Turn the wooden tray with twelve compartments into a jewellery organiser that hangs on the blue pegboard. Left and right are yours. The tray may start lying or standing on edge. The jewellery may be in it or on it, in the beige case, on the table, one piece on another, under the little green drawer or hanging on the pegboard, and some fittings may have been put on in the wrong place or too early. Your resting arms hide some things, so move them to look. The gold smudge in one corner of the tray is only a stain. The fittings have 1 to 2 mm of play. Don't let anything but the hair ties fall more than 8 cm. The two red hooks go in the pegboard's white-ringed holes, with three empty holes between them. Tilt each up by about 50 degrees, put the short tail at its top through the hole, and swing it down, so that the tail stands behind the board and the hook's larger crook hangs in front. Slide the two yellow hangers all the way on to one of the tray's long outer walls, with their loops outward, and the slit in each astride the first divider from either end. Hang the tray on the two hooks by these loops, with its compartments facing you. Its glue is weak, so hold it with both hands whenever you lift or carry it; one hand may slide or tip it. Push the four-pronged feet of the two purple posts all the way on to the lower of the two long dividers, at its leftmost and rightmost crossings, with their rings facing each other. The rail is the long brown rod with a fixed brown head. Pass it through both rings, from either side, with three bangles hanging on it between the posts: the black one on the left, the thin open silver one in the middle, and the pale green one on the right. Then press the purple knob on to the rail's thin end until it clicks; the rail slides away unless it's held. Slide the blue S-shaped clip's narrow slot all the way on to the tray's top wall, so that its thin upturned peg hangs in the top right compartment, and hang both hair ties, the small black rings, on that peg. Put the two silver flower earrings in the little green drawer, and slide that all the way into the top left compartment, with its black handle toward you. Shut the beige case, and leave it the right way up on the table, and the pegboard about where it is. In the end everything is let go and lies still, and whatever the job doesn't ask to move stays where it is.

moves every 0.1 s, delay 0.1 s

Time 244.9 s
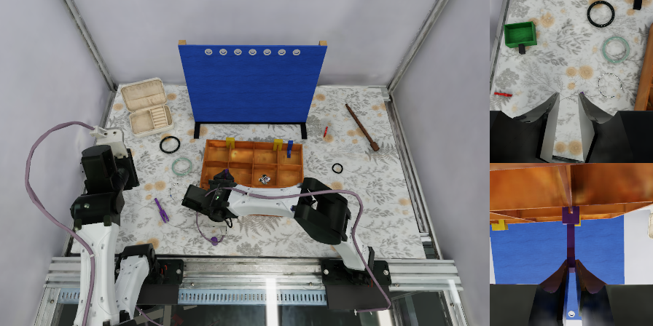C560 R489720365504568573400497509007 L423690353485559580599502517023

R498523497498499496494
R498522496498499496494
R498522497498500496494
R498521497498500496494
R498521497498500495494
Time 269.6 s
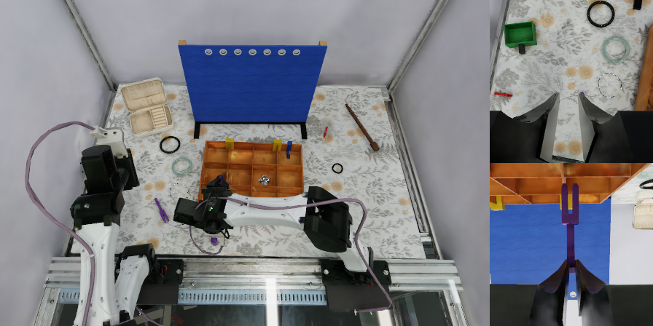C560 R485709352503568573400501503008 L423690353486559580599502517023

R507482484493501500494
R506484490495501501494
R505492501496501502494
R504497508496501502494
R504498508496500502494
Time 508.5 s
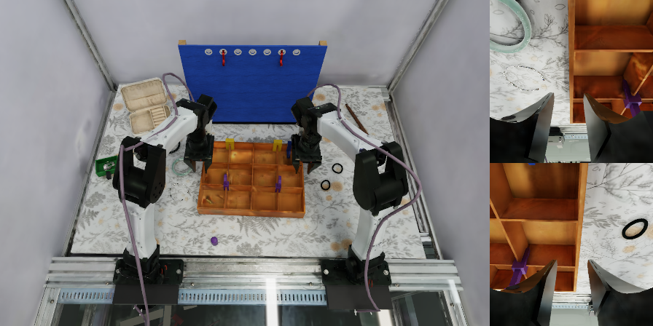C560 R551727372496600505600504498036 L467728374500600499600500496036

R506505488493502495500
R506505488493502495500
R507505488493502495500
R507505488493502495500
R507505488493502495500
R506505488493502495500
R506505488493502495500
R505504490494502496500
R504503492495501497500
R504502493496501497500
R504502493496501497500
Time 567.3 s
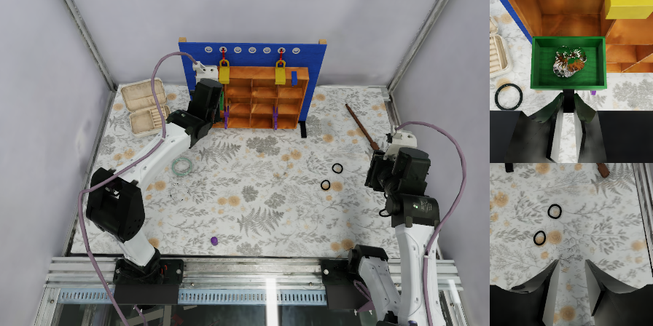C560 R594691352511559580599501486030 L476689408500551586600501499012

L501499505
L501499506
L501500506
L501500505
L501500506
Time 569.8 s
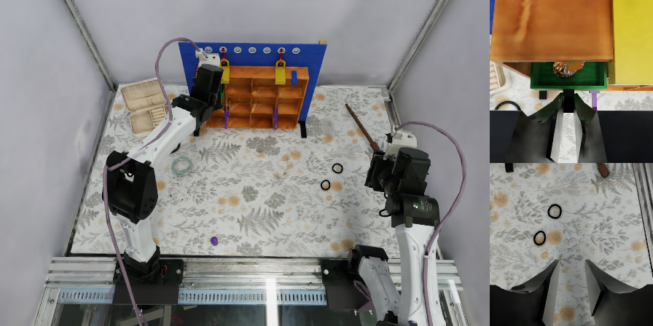C560 R594691352511559580599501486030 L477690420500552585600502499012

hold
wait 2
L500500500500500500514
L500500500500500500514
L500500500500500500513
hold
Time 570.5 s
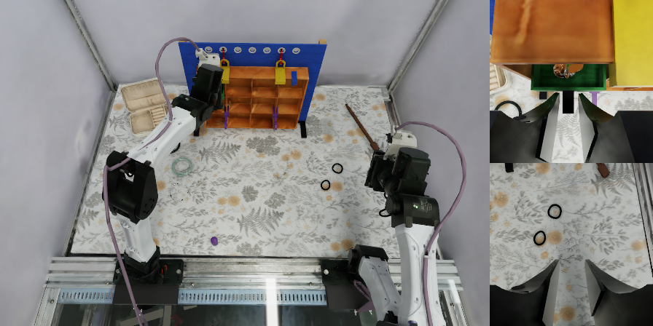C560 R594691352511559580599501486030 L476690420500552585600502499024

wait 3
L501496492
L501491484
L500479469500500500510
L497467455500500500510
L490466445500499500507
L483472442
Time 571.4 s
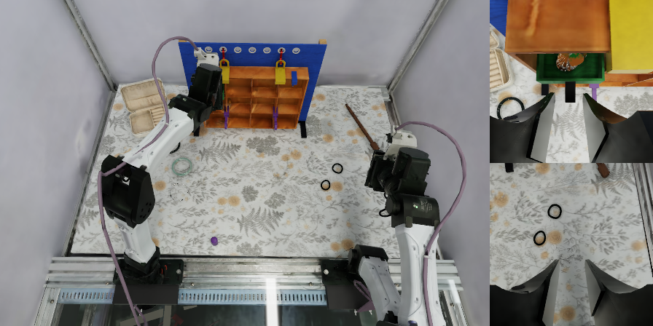C560 R594691352511559580599501486030 L476682414501550586600501497034

L477487447497496500500
L469510456495494501500
L466525463494493502500
L461535466494492502500
L456526478497491500500
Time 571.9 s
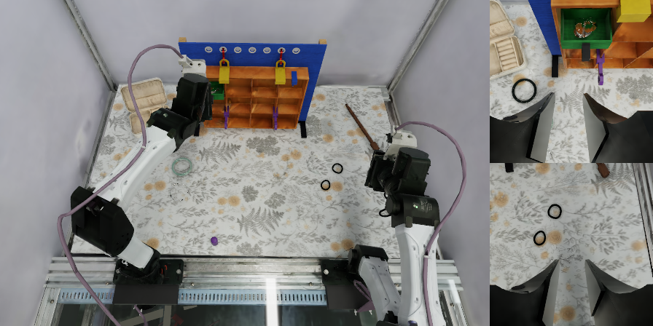C560 R594691352511559580599501486030 L468681398499552585600502500034

L450514489501489499500
L450504497503488498500
L455502504504489498500
L459503509503490498500
L460504514502491499500
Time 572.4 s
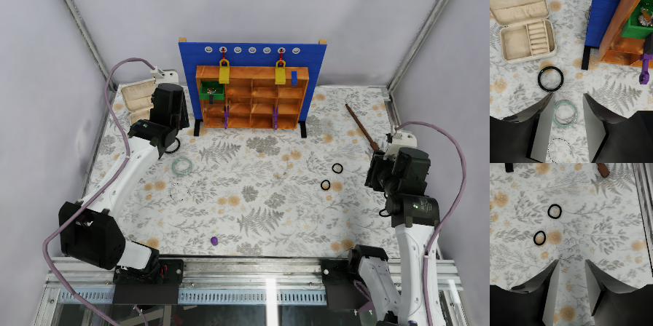C560 R594691352511559580599501486030 L448683398485551585599501517034

L467510522501493499500
L476516531500495500500
L483518538500496500500
L490516542
L493512543503499499500
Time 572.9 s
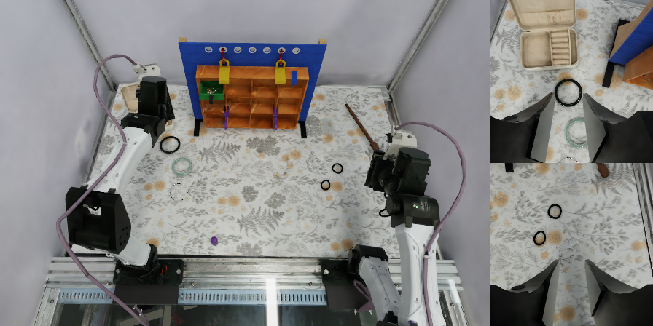C560 R594691352511559580599501486030 L436690409476552582596502527034

L496511543504499499500
L498514543504499499500
L498517542503499499500
L498518542503500499500
L499511529503500499500
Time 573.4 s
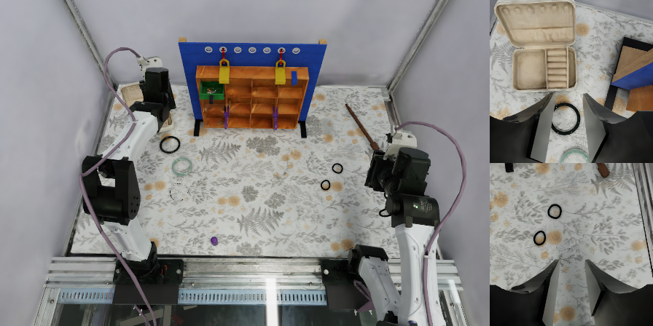C560 R594691352511559580599501486030 L434698425475552582596501529034

L498511528503500500500
L498512530503500500500
L496515538504500500500
L493523539
L492525534
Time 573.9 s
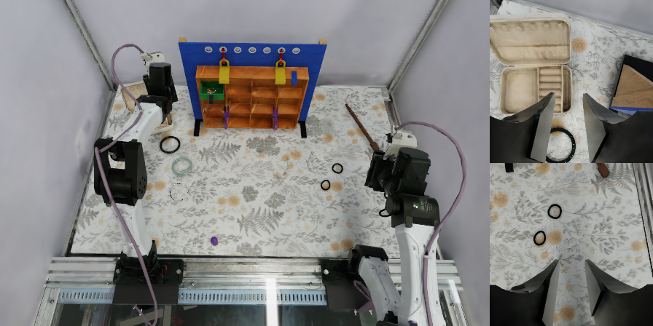C560 R594691352511559580599501486030 L432705438474550583595501530034

L494520530
L496512526
L499504518
L499503514
L499504512
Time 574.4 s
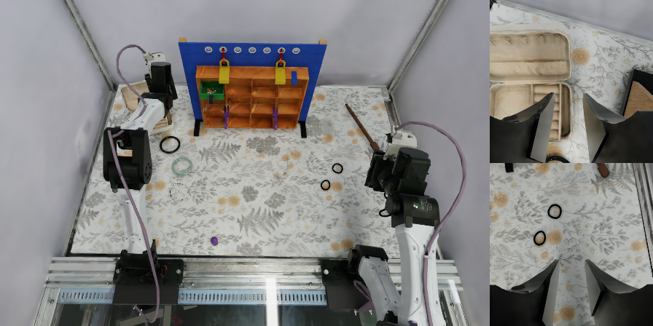C560 R594691352511559580599501486030 L429712447474550582595501530034

L498505512
L498507511
L499508509
L499506508
L499505509
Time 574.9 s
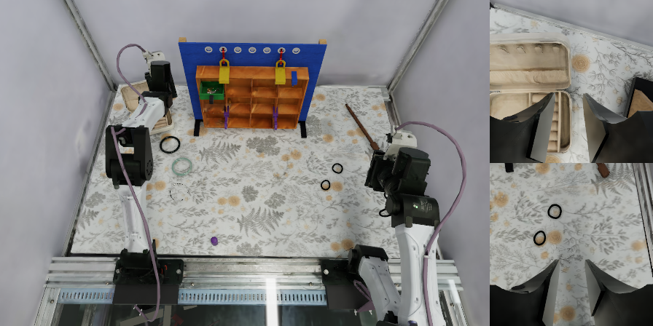C560 R594691352511559580599501486030 L428715450474550583595501530034

L499504508
L499503506
L501503503
L502502502
L502501502
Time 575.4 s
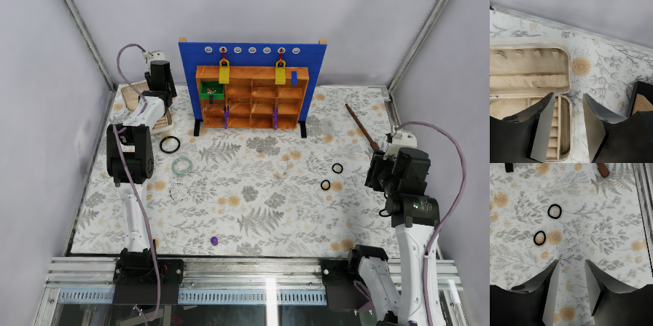C560 R594691352511559580599501486030 L428716452474549583595501530034

L502501502
L502501502
L502501502
L502501501
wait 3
L500501502
L499503505
L499504505
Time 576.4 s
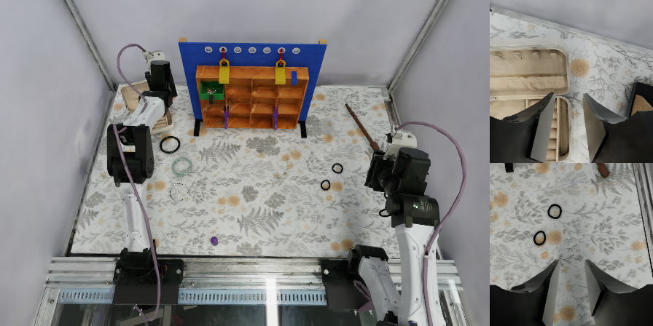C560 R594691352511559580599501486030 L428716453474549583596500529034

L498505506
L496505506
L496503506
L495503505
L496505505
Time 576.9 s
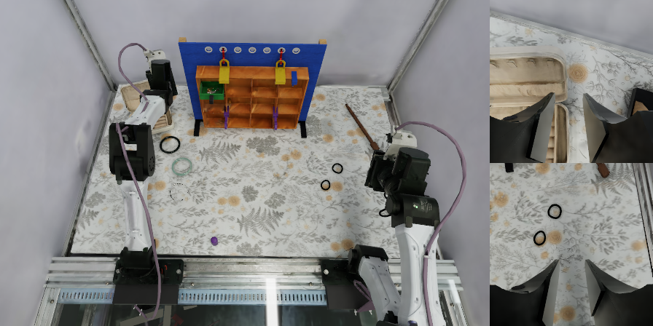C560 R594691352511559580599501486030 L427717456475548584596500529034

L497505504
L497506504
L496508503
L496507503
L496508503
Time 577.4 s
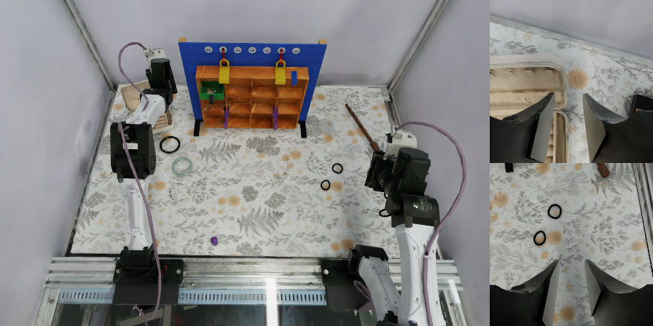C560 R594691352511559580599501486030 L427718459475547584596500529034

L496508503
L497508502
L496509502497499500500
L496510502496499500500
L496510501496499500500
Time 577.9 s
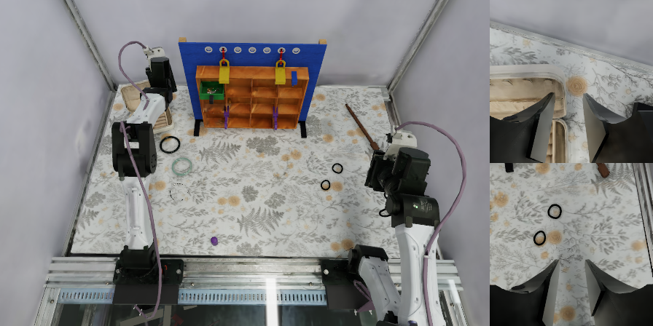C560 R594691352511559580599501486030 L426718462475546585596499529034

L495511500496499500500
L495512500496499500500
L495511500496499500500
L495511501496500500500
L496511501495500500500
